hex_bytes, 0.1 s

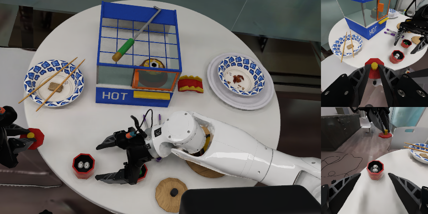R -11 787 310, -83 55 -6, -7 0 100, 69. L -183 731 341, 50 72 48, 69 1 -72, 16. Camera 856, 16 83 53, 98 -19 0

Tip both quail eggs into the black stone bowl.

7F482384576E7F4849007800800800800800800FFF
